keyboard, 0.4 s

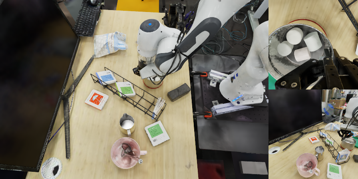R 58 779 486, 0 100 0, -95 0 -31, 8. Camera 854, 0 89 46, 100 0 0

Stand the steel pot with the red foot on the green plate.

> d2 r35 s1 x8
